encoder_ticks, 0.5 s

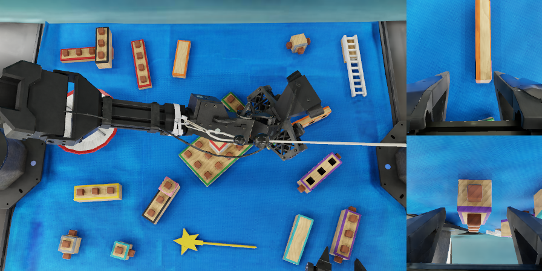R joints 52 28 13 -11 92 -14, -193 -260 41, 66 -25 -71, 35 94 0, 55. L joints 3 43 -17 39 28 -53, 97 -179 52, 33 -62 -71, -89 -46 -2, 39. Camera -174 -5 791, 30 2 -95, 2 -100 -2
2640,2364,2196,1919,3097,1894,55,2081,2534,1855,2493,2370,1442,39

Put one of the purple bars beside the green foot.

2634,2366,2230,1915,3065,1896,55,2081,2534,1855,2493,2370,1441,39
